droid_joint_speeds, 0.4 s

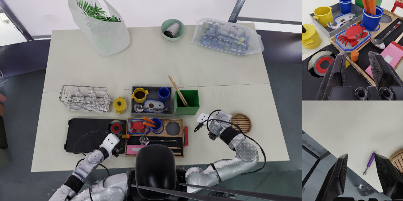R joints -101 -90 99 -20 40 69 59, 204 -275 89, -12 -9 -99, 80 -59 -4, 40. L joints 48 77 25 -48 -58 9 -14, 195 131 109, 60 -62 -50, -72 -70 1, 34. Camera -26 20 1103, 37 -1 -93, -3 -100 0

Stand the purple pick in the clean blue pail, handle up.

[0.11, 0.06, 0.11, 0.37, -0.11, -0.15, 0.04, 0.51, 0.00, 0.00, 0.00, 0.00, 0.00, 0.00, 0.00, 0.59]
